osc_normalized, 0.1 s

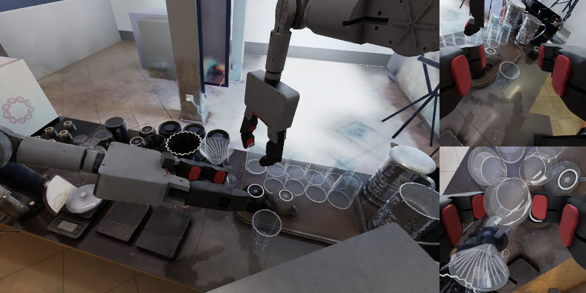R 606 -319 164, 1 0 -100, -98 -17 -1, 54. L 426 -142 276, -14 -89 -44, -94 -2 34, 106. Base. Head -18 42. Camera 133 -18 702, 70 -23 -67, -31 -95 0

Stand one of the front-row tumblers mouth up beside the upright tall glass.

[0.008, -0.025, 0.197, 0.057, -0.019, -0.030, 0.18, 0.070, 0.105, 0.174, -0.082, 0.163, 0.100, -1.00, 0.000, 0.000, 0.001, 0.000, 0.000]
